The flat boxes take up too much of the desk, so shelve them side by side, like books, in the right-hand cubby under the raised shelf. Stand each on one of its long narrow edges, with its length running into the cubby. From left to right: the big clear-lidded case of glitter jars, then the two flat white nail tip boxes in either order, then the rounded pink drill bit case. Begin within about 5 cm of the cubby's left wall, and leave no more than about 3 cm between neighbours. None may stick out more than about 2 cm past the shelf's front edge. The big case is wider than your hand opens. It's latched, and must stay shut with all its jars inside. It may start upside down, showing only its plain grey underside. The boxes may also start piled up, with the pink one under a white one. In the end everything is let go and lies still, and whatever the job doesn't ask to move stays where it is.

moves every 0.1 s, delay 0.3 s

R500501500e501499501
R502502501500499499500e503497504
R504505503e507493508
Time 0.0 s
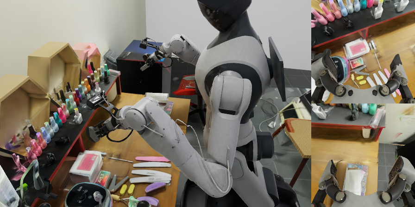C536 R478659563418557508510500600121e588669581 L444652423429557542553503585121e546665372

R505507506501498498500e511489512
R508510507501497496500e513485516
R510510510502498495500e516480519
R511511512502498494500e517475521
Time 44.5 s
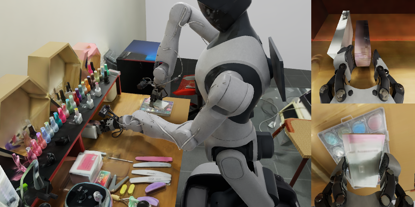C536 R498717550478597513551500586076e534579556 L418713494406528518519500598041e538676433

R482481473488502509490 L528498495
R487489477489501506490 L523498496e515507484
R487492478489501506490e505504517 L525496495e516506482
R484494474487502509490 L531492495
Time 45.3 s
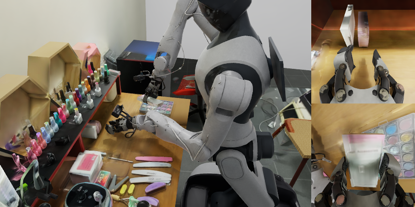C536 R487703534460591491551530581076e541574564 L437710490406528518519500598041e553682421

R488497478490501506490 L525489491505506498500
R484495473488501508490 L529486490506509497500
R487496478489502507490 L523488488504506498500
R487497478489502507490 L524488488505507498500
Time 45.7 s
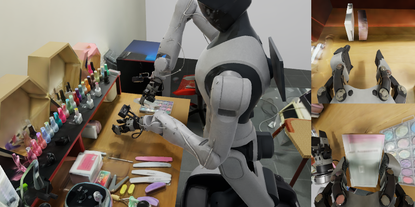C536 R481701524451584478548547574076e540578567 L448706487408529528527493596054e561683412

R484495474487502508490 L528485488507509497500
R487497478490501506490 L522488486505506498500
R487497479490502506490 L523488488505507498500
R484495473487502508490 L528485488506509497500
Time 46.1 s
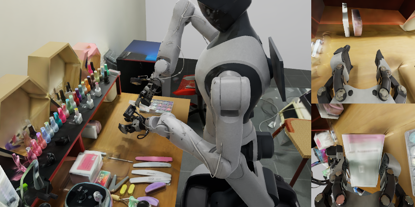C536 R475698513441573466543565563076e538584569 L458700483414529541538484591054e568681400

R488497477490501506490 L522488487504506498500
R488498479490501506490 L522488488504506498500
R486496477489502508490 L524487489505508497500
R489498478490502506490 L522488488505507498500
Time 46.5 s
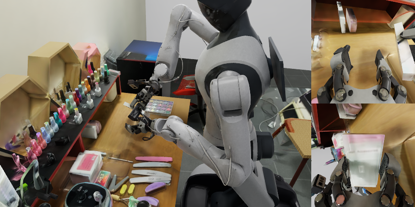C536 R469696504433561457537577552076e535592570 L467695478419529552546476585054e575676388

R495500486495500503490 L512493492502503499500
R494499489496500503490 L511495495502503499500
R493497488494501503490 L512493496503504499500
R494499488495501503490 L511495494502504499500
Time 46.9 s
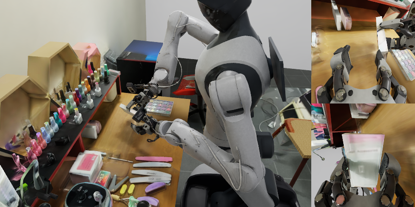C536 R464695497428549452531586542076e532599569 L475690474425528560552470580054e580671380

R495499491496500503490 L509495496502503499500
R496499492496500502490 L508496496
R497499494497500501490 L507496497501502499500
R497499494498500501490 L506497498
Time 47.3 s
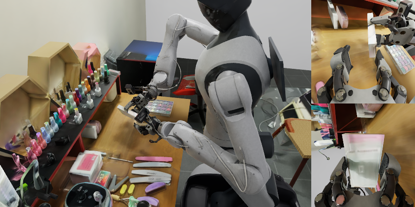C536 R462694493425542449526590535076e530602568 L479688473429526565556466575054e582668376

R497499495498500502490 L505497497501502500500
R497499494497501502490 L506497498
R497499495497501501490e496500491 L505497497501501499500
R499499496e496498492 L503498499
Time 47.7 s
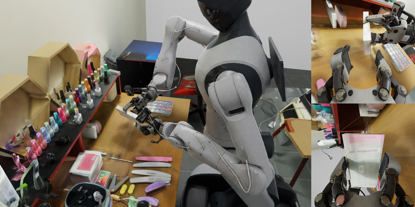C536 R460693491424539448525591532076e529604566 L482687472431525567558464573054e583666374

hold
hold
hold
L492504510
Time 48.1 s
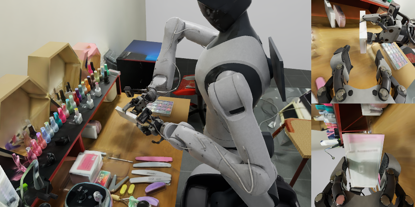C536 R460693489424537447524592530076e528605565 L482686471431525568558463572054e583665374

L483508519500502500500
L478510523
L477510523
L486505515500501500460
Re498497495 L495501505500500500460
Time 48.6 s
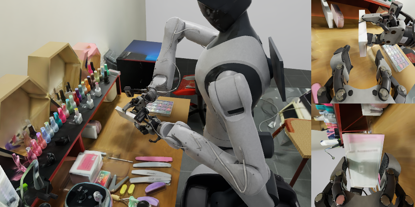C536 R460693489423537447524592530076e528604564 L477689476432525569559463572054e579669377

Re498497495 L500501501500500499460
L500501501500500499478
L501501501500500500480
L501501501500500500480
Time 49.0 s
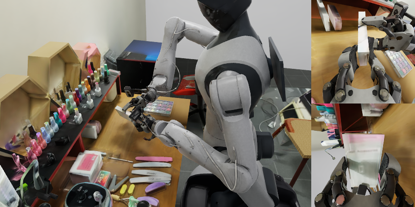C536 R459693489423537448524592529076e528604564 L474690480433525569559463571021e574673381

L501501501499500500480
R500500500500500500522 L501501501
R500500500500500500522 L501501501
R500500500500500500519
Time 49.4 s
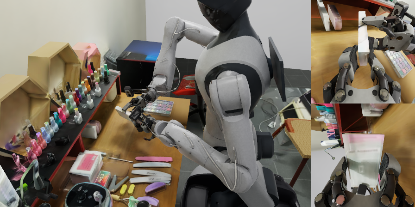C536 R459693490423537448524592530076e528604563 L474690480433525569559462571021e574673381

hold
hold
hold
hold
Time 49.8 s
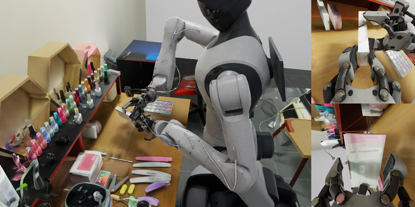C536 R459693489423537448524592530096e528603564 L474690480433526569559463572021e574673381

R511495508 L491505493499497501490
R523490517501499500500 L483510487497495502490
R528489523 L479514483495494502490
R516492516 L486508489497496501490
R515497519504499497493 L490507492496494502490
R519498526507498496493e518481519 L489509491494491503490
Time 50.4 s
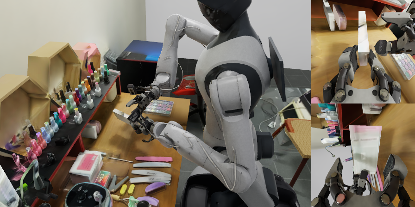C536 R467690494424537447523592531096e531599567 L469694476429527565556467576021e574673382

R521497532508498496495e522478521 L490512491494491503490
R512497521504499497500 L494507495497495502490
R511500522506498497500 L493508495496495502490
R516504528510496495500 L488510491494492503490
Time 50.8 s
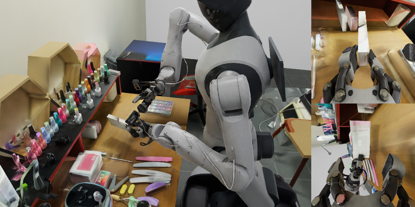C536 R475689503428545448527588539090e536592572 L464697472421529554548475584021e573675385

R515503531511497494500 L489511491494491503490
R514502531511497495500 L489511491493491503490
R516502532511496495500 L489512491493491503490
R515503530510496494500 L489511491494491503490
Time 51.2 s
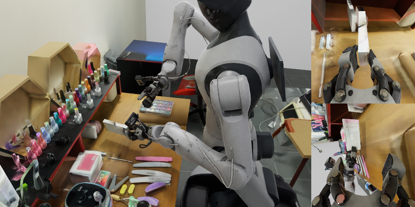C536 R480691512434556450530581551090e542585575 L460701469415529543540484590021e573676388

R514502531510496494500 L489512491494491503490
R516503532511496495500 L488513491493491503490
R515503530511497495500 L489512492493491503490
R516503529511496494500 L495506497497496501490
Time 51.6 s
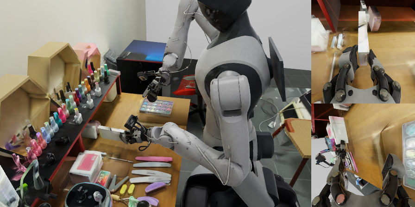C536 R487692524443569455533569564090e548576575 L455705465408529528527495596021e572678393

R517503531511495494500e512486496 L499502501
R515503530511496495500e510488497
R515503529510497495500
R518504531511496494500
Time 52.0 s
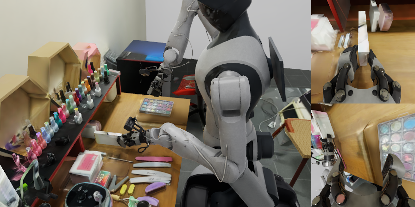C536 R495694536452580464533555577090e552570573 L453708463406528519520501598021e571680397

R516504530511496494500
R516503529511496494500
R517503532512495494500
R515503530511496495500
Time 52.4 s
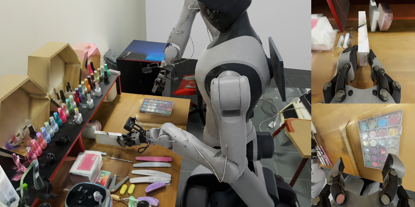C536 R501696548461588474533540586090e555566570 L453708463406528519520501598021e571680397

R515503530511496495500
R516504530511496494500
R514503529510497494500
R508502518506498497500
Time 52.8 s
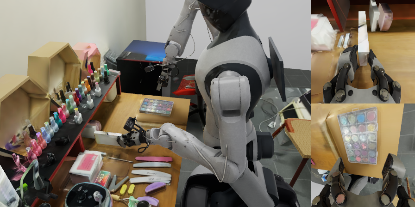C536 R508697560470594486529523593090e555563566 L453708463406528519520501598021e571680397

R507502514505498498500
R509502514505498497500
R509502514505498497500
R507502512504498497500e500501501
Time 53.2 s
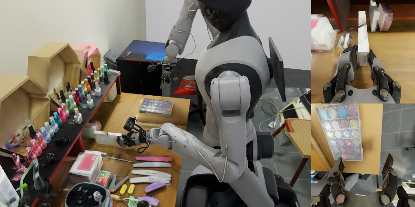C536 R513698568476597495526512596090e554562563 L453708463406528519520501598021e571680397

R506502510503499498500e500501502
R504502507502500499500
R504502506502500499500
R504502506502499498500
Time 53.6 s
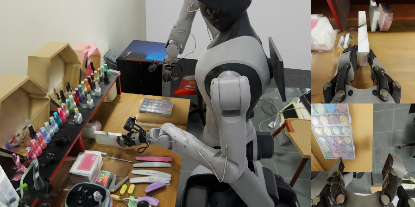C536 R516699573480598500523505597090e553562562 L453708463406528519520501598021e571680397

R504502506502499498500
R504501506503499499500
R503501505
R503501502
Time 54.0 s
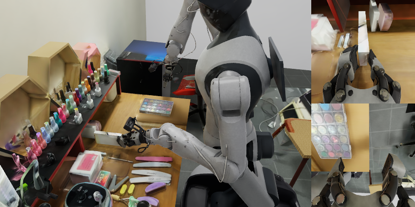C536 R517699575481598502523502597090e553562562 L453708463406528519520501598021e571680397

R502501500
hold
hold
hold
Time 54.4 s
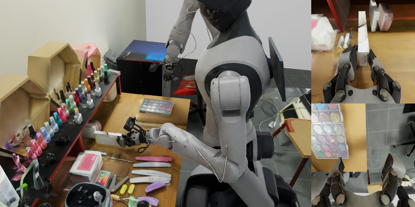C536 R517699577482598504522500598090e552563562 L453708463406528519520501598021e569680398

hold
R508514500499500498500 L486501503
R514528499499500496500 L471502507
R516532499499501495500 L467501508500499501490
R514532498499501496500 L467501509
R513532498499500496500 L466502510
R513531498498500496500 L467501508
R507528498 L467501508
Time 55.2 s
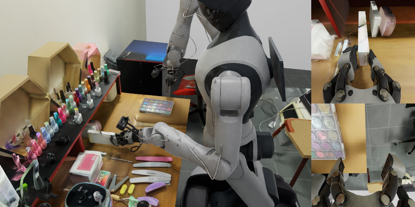C536 R523710576486599504522499597090e546570565 L441709466406528519520501598021e561681402

R503526498 L465502509
R502521498 L471501507500499500490
R500512486500504500500 L477501505
R496504475500508500500 L479502505
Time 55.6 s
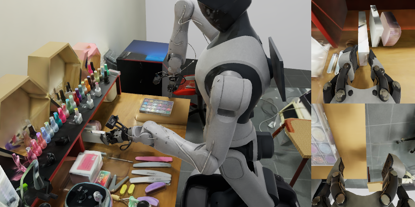C536 R526722575490599502522500598090e541578567 L427710470406528519520501598021e551681409

R496501467499508500500 L480502504
R496500467499508500500 L481502504
R498500469499508499500e499503501 L489505502
R497500472499508500500e499504502 L496505501
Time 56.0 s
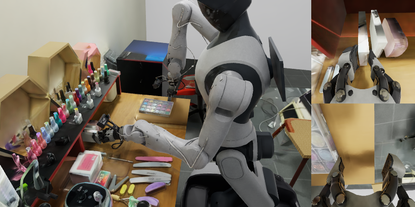C536 R525724568490599504532500595090e538582568 L419710471406528519520501598021e543680414

R497500473499510501500 L501507501
R499501474499510500500 L501507501
R500501483499505500500 L500505501500500500514
R500500493 L500503500500499500509
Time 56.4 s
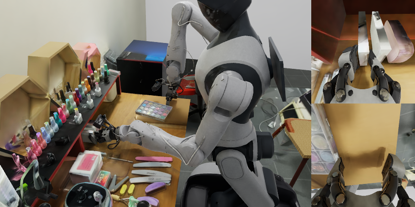C536 R524724558490599505544499590090e537583567 L416712472406527518519501598021e540679416

L500500501500500500507
hold
hold
hold
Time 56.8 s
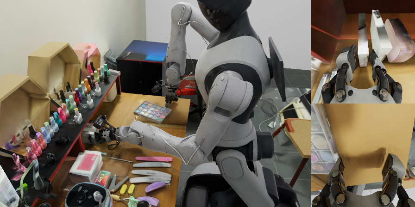C536 R524725553491599505548500588090e537584567 L416713472405527518519501598029e540679416

R499493502 L515501498
R499486505 L528501495
R496483507 L537502494
R493483507 L538499494
R493485505 L533497496
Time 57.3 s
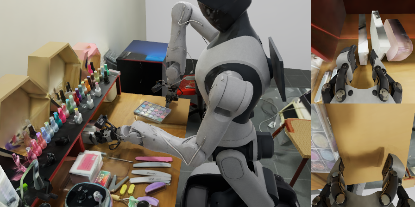C536 R524722554491599505548500588090e538582567 L420712471405527518519501598029e544680414

R491485504 L532495494498502501531
R489485504 L533491491496505501531
R486484504 L534491489496506501519
R481484503500500500510 L531488487494509503500
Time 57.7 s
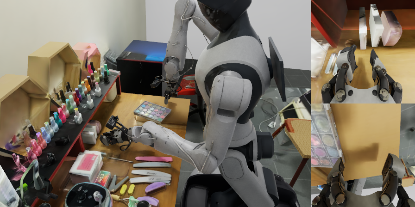C536 R522716555491600505548500588090e542576566 L433710469405526519520502598040e555681406

R477483501500500499510 L530487485491512503500
R481488501500500500506 L519491488493508502500
R479491500 L517490487493509503500
R476491499499499499500 L521486485490513504500
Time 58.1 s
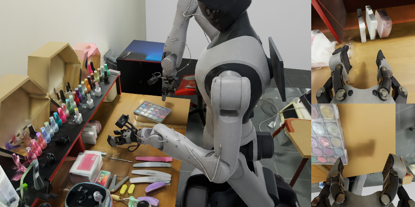C536 R516710556494600504548499587098e544572565 L446704463408525529533512594059e562679393

R469490497499499498500 L523484479488514504500
R469491497499500498500 L524483481489514504500
R470493496499500499500e493507497 L524484481489514504500
R470494497499499498500 L524485481489514504500
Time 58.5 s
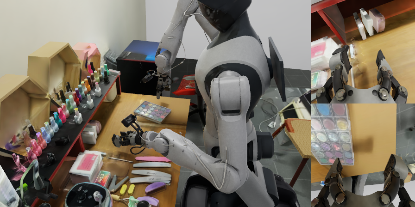C536 R508706555496600503548499588098e543572563 L454699458412525541547525585059e565670377

R470494495498499498500 L524484481489514504500
R469494496499500498500 L524484481489514504500
R470494496499500498500 L524484481489515504500
R470494496499499498500 L524485481488515504500
